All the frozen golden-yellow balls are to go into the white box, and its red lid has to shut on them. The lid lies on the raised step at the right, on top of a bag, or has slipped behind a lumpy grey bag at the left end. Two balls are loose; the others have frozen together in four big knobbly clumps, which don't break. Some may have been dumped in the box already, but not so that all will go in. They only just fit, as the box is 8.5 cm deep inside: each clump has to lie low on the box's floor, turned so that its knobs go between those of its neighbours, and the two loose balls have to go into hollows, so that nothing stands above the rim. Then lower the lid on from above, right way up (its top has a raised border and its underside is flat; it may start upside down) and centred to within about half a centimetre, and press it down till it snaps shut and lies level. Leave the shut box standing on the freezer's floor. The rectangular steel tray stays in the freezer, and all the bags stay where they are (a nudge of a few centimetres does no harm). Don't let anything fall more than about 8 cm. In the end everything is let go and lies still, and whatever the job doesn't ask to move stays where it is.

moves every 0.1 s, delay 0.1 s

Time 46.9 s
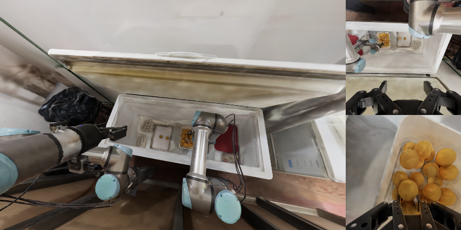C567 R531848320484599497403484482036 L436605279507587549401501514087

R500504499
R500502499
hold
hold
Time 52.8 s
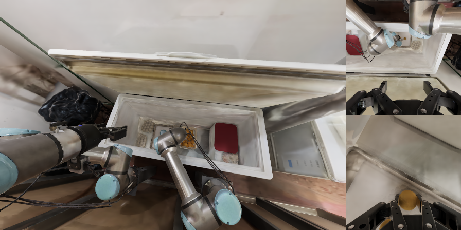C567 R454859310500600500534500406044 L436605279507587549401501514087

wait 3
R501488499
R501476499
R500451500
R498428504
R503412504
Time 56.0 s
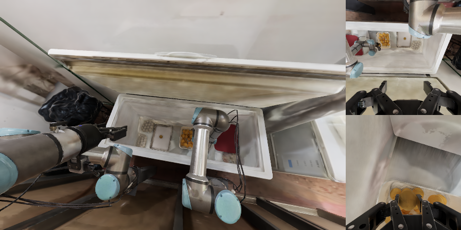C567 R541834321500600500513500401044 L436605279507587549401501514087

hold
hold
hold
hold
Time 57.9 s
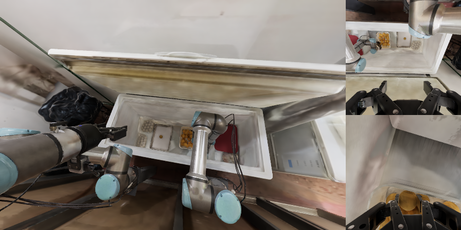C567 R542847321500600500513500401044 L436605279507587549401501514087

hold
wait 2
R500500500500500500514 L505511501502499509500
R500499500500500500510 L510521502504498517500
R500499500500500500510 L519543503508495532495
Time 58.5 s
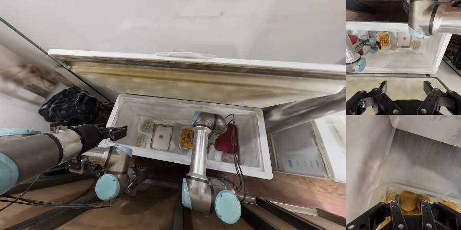C567 R542848321500600500513500401044 L436606279506587549401499514087

R500498500500500500510 L526560504512491545495
R500482500500500500509 L529578505512486549493
R500467500 L530589506512481550490
R502442499500503501500 L524598508509477543494
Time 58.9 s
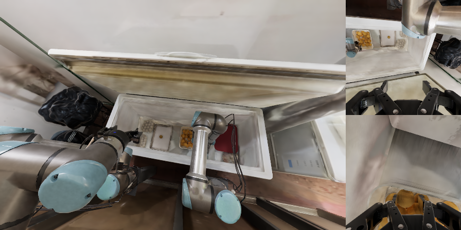C567 R541847321500600500513500401054 L442619279475580555406467506083

R504423498500506501500 L518603510508474536500
R511410491500517503495 L509608512505471526495
R518403484500526505494 L503610513504469519500
R524400478500535507489 L496611514503468512500
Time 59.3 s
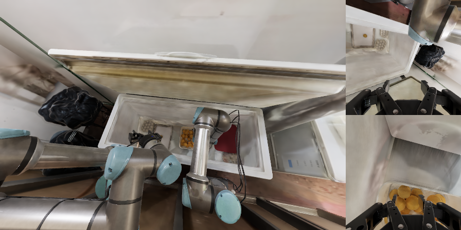C567 R543830320499600500507500400054 L448642282441563551422439484077

R527399474501541509489 L491612515502468508500
R529399472501545510489 L487611515502467503495
R530399471501547510490 L484611515502467500495
R533400472500548510491 L481611514503467497493
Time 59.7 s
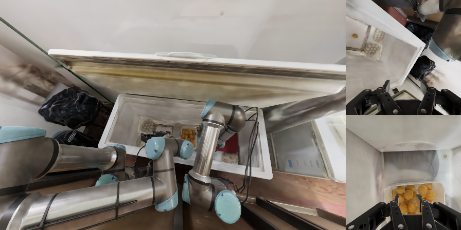C567 R549806314492600501475499403044 L447669285425557534434434464076

R536401472500549510491 L480611514503467496490
R542404475499549511492 L478611514503467494494
R547406477498549512493 L478611514504467492495
R554410481497549512495 L478611513504466490495
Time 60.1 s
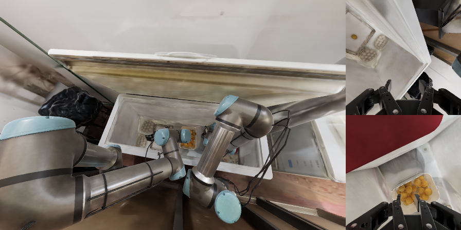C567 R558783308485599506439495421035 L443696289420559514444438445068

R560413484496549513500 L478611513505466489500
R567418487495549513500 L479610514506466488500
R572422490494548514500 L480610514507466487500
R575427493494547514500 L481610515507466486500
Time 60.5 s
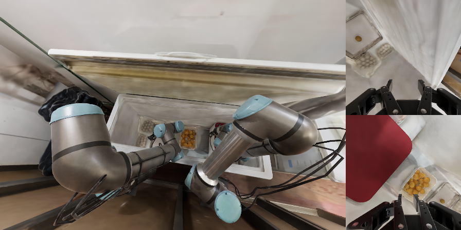C567 R572762304478597510413485452031 L438722292425566494457445429064

R576430495493545514500 L482611516508466485500
R570438497494540512500 L484611518509466484500
R564445498495536511500 L486611520510466484500
R551456499496528509500 L487610521511467483500
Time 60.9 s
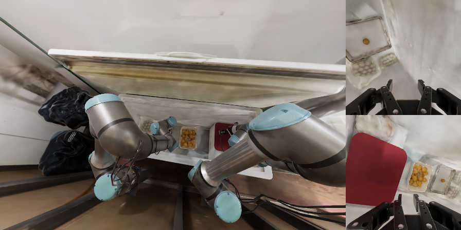C567 R589745303472595514404473488031 L434749296438575479473454415064

R541465499497523507500 L489610523512467483500
R527476500498515505500 L490609524512468482500
R517485500499509503500 L492609526513468482500
R510491501499505501500 L493609527513469482500
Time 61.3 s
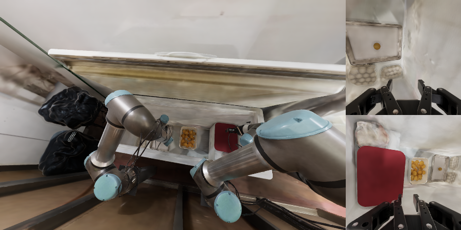C567 R600736302469593518406467508031 L431776302456585472492465407064

R505495501 L495609528514470482500
R503497501 L497610527515472482500
R502498501 L498610527515473482500
L501608524515476483500
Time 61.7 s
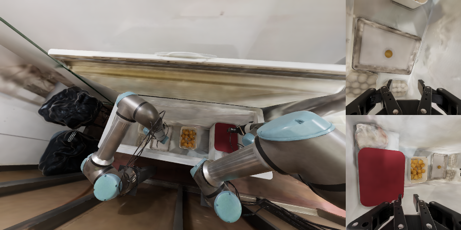C567 R601735302468593518407466512031 L430802309477594474512476404064

L503606522514478483500
L506596517513482485500
L507587513511485487500
L507570508509489490500
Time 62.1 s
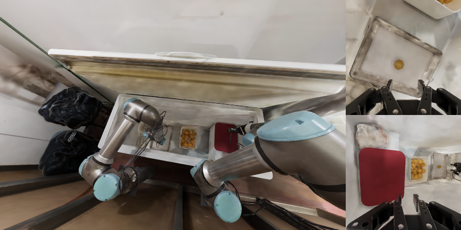C567 R602734303469593518407466512031 L431827314494598483527485405064

L507556505507492492500
L505538502505495495500
L503523501503497497500
L502513500
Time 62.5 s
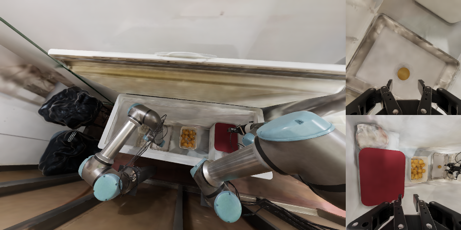C567 R602734303469593518407466512031 L433842316502599489533489406064

L501507500
L500503500
hold
hold
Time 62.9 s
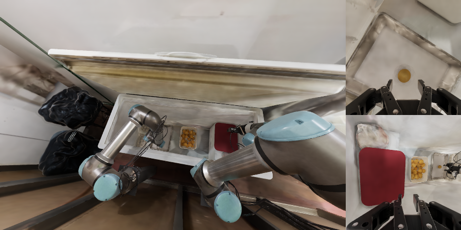C567 R602734303469593518406467512031 L433844316503599490534490407064

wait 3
L501513500
L503527500
L503537498
L504543497
L503539497
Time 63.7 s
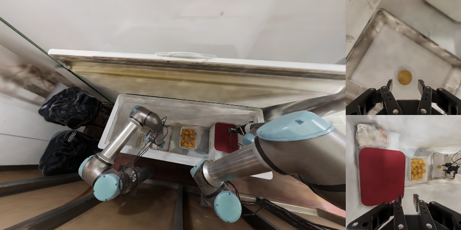C567 R602735303469593518407466512031 L434849316503599491534490407064

L502535497
L502524497
L501515498
L501508498500500500460
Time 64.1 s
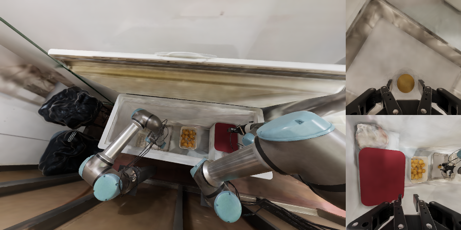C567 R602735303469593518407466512031 L434857316503599490534490407064

L501504499500500500460
L501502499500500500460
hold
L501500500500500500460
